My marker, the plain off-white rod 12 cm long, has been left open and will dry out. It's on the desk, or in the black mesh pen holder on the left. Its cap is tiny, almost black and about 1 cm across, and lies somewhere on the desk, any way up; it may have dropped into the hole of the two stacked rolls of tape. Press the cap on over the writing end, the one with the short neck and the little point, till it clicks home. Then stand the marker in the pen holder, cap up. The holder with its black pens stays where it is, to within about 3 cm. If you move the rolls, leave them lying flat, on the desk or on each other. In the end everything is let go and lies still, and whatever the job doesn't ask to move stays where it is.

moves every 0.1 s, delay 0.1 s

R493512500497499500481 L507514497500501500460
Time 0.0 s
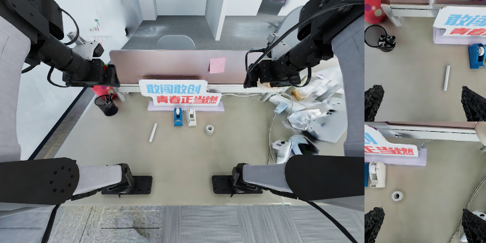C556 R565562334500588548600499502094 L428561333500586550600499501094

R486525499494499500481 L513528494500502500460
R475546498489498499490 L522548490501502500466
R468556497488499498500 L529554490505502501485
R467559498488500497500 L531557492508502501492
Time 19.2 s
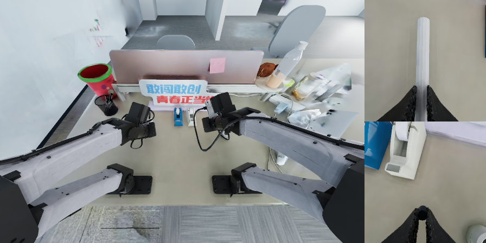C556 R526619329479584550595506530011 L455626324505587549597485517014

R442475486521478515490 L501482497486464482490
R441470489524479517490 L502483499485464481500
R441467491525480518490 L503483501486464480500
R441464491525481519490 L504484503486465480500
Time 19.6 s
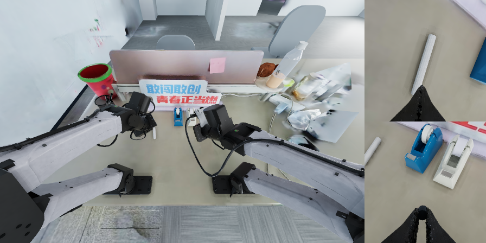C556 R510615321456570556584509554011 L455620327503590543582474550000

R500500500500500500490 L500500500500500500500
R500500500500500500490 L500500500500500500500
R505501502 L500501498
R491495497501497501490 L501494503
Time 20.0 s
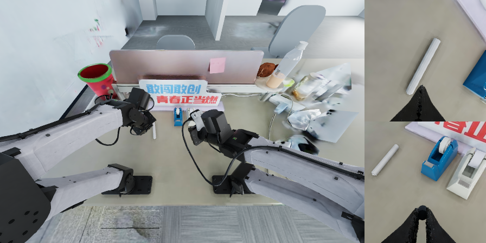C556 R506614319450565558580509560011 L455619327503592539573471562000

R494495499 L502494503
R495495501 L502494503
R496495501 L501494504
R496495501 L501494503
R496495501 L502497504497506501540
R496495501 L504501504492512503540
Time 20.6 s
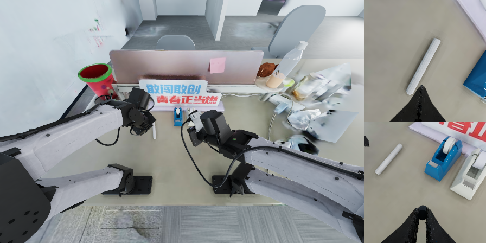C556 R504614318449564557579509561011 L455619328503592540573471562007

R497495502 L505506502487518505527
R498495502 L505513495483522505500
R498496502 L505515490481524505500
R499498502 L505514488480525505500
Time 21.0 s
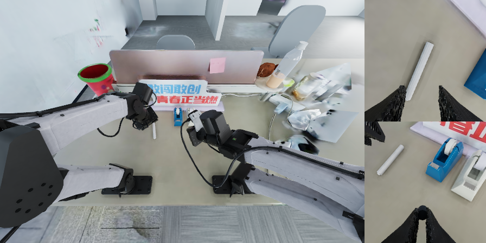C556 R504613319448564557578509561011 L456620332502595533582480553041

L506514488480525505500
L505513487480524504500
L505515486479524504500
L505517484479524504500
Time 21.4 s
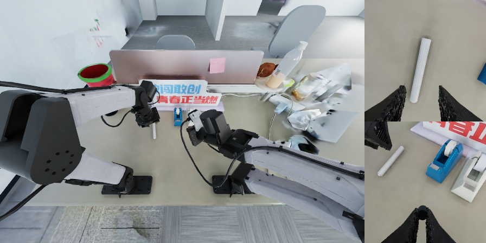C556 R504613319448564557578509561011 L457624333501598518593493537041

L504519484483518503500
L502519482487512501500
L502517483490507499500
L502516484491505499500
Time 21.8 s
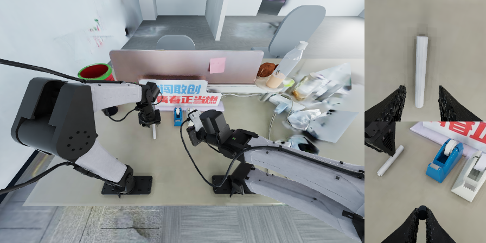C556 R504613319448564557578509561011 L457628333498600508597500524041

L502518484492504499500
L502519485492504499500
L502519485493503498500
L503519487494503498500
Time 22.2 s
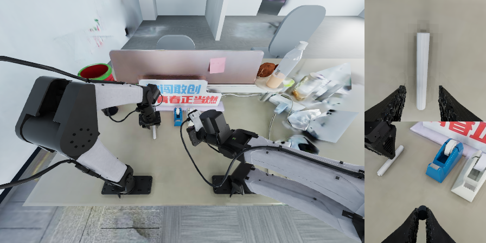C556 R504613319448564557578509561011 L457630332498600506597501523041

L503517487494503498500
L503514488494503498500
L503512488494502498500
L502511487494502498500
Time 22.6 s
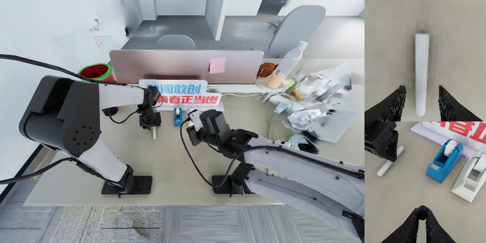C556 R504613319448564557578509561011 L457632332498600506597501522041

L502510486494502498500
L502511485493502498500
L502508488494502498500
L502505492496502499500
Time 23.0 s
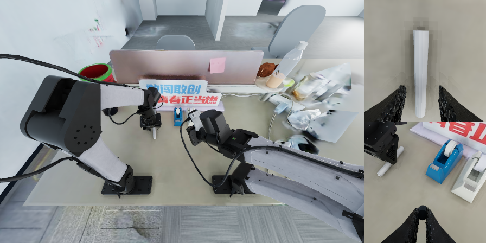C556 R504613319448564557578509561011 L457634331499600504598500522041

L501501494
L500500496
L500500497
L500500497
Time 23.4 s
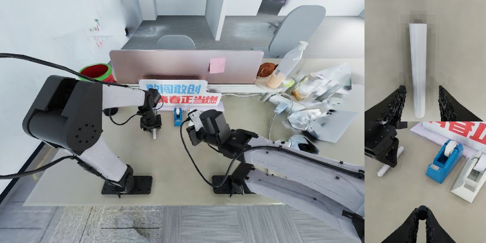C556 R504613319448564557578509561011 L458635330500600502598500520041

L499500497
L499500497
L499500498
L499499498
L499499498
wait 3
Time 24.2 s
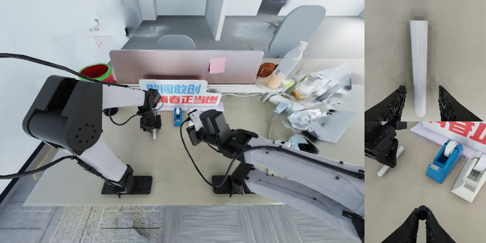C556 R504613319448564557578509561011 L458635329500600501598500520041

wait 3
L499503501500499500500
L498506500499499501500
L498506500499499501460
L498505500499499501460
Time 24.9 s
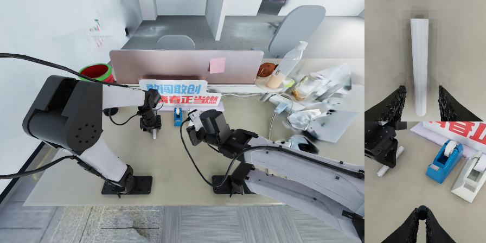C556 R504613319448564557578509561011 L458635329500600500598500520030

L499504501500499500481
L499504501500499500487
L499504501500499500487
L499504501500499500487
L499504501500493500490
L499504501500486500490
L499503501500475500490
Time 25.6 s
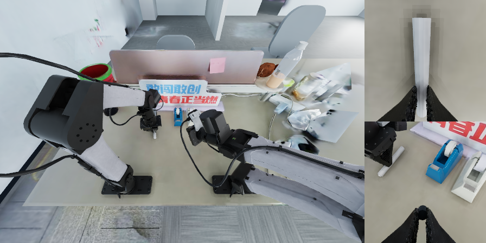C556 R504613319448564557578509561011 L457636329499600500598501522013

L500504501500466500490
L500503501500460500490
L500500500500500500490
L500500500500500500490
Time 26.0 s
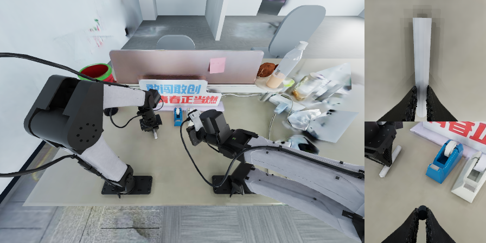C556 R504613319448564557578509561011 L457636329499600500592501539013

L500500500500506500490
hold
hold
L499501500500502500514
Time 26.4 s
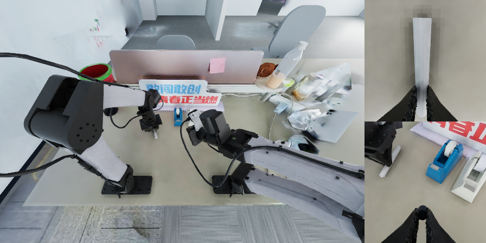C556 R504613319448564557578509561011 L457636329499600500592501538013

L499502500500501500510
L499503500500501500508
L500503502
L501502503
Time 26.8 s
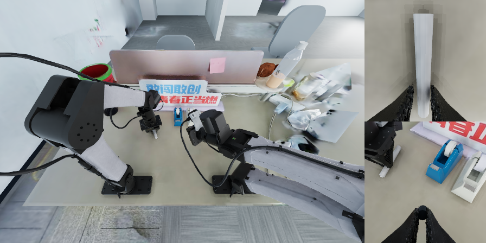C556 R504613319448564557578509561011 L457636328499600498593502537023

L501501504
L501500504
L501500505
L501500505
L501500505
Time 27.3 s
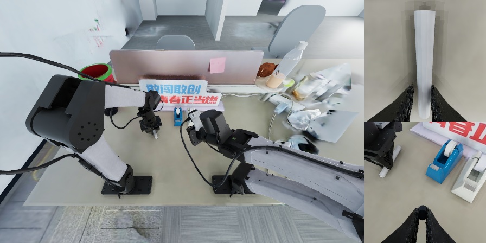C556 R504613319448564557578509561011 L457637328499600498593502537023

L501500504
L501500503
hold
hold
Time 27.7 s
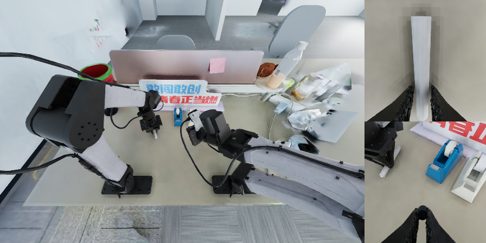C556 R504613319448564557578509561011 L457637329499600499593501537023

hold
hold
hold
L500499500500500500486
L500500500500500500486
